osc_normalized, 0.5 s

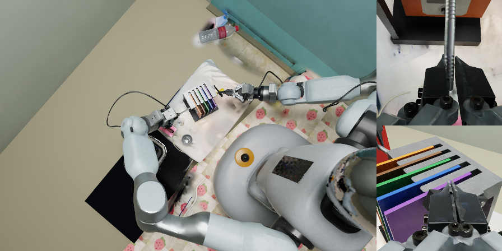R 398 -159 219, 81 51 -29, 54 -84 1, 0. L 495 46 151, -23 -57 -79, -93 38 0, 7. Camera 347 147 1286, 7 -8 -99, -78 -63 0

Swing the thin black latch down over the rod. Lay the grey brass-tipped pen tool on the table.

[-0.068, 0.025, -0.117, 0.002, -0.004, 0.001, 1.00, -0.010, -0.012, 0.000, 0.003, -0.002, 0.002, 1.00]
